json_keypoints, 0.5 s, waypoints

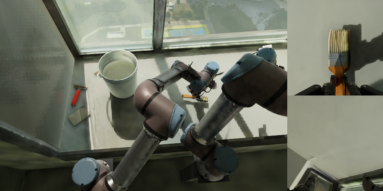R 496 -733 281, 29 -63 -72, 74 63 -25, 87. L 463 -331 44, -6 12 -99, -96 25 9, 16. Camera -93 43 1121, 48 -2 -88, -7 -100 -2
{"right": {"points": [461.3, -657.3, 367.5, 457.0, -766.1, 294.2, 535.6, -699.0, 267.5]}, "left": {"points": [469.4, -345.5, 162.7, 445.2, -326.5, 45.3, 479.8, -335.5, 42.2]}}

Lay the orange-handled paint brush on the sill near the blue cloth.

{"right": {"points": [461.4, -657.3, 367.5, 456.5, -766.3, 294.1, 535.7, -698.6, 267.2]}, "left": {"points": [468.5, -344.8, 154.5, 451.2, -327.2, 36.6, 471.7, -332.5, 34.7]}}
